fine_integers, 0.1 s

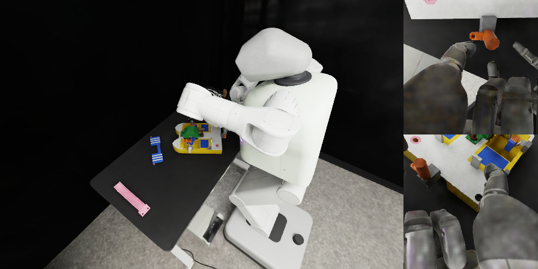R 317 -162 94, 24 91 -35, 68 11 73, 92, tips -62 -46 199, -62 -158 197, -24 -79 96, -4 -83 91, 16 -88 80. L 261 -96 101, 26 -8 -96, -23 -97 2, 32, tips -45 74 198, -44 114 197, -25 76 100, -5 79 94, 14 83 85. Camera -22 656 935, 36 -57 -74, -84 -54 0
31719,-16204,9447,-10805,-21472,-16265,9174,-6170,-4626,19872,-6207,-15754,19709,-2391,-7858,9609,-435,-8269,9052,1643,-8807,7973,26112,-9641,10054,30403,-3453,4241,3194,-4524,7375,19750,-4408,11354,19699,-2493,7647,9952,-474,7869,9417,1407,8250,8461

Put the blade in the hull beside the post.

31701,-16192,9455,-10805,-21483,-16259,9497,-6155,-4664,19881,-6175,-15687,19731,-2391,-7859,9609,-426,-8254,9067,1633,-8821,7960,26022,-9660,10197,30397,-3408,4225,3462,-4512,7401,19742,-4397,11322,19689,-2494,7648,9950,-477,7875,9410,1407,8250,8461
